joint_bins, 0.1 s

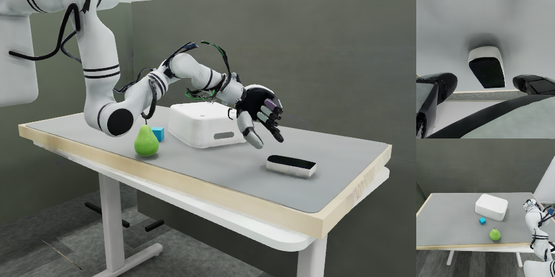R joints 8 -87 -64 110 -19 -55 -42, 346 -258 73, -20 -50 -84, 94 -33 -2, 69, tips -8 21 156, -8 116 164, -17 65 85, -34 67 76, -52 69 66. Camera -564 -546 347, 85 44 -28, 46 -89 0

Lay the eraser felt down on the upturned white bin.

120 130 126 129 130 136 125 201 128 128 128 128 128 128 128 128 128 128 128 128 128 128 128
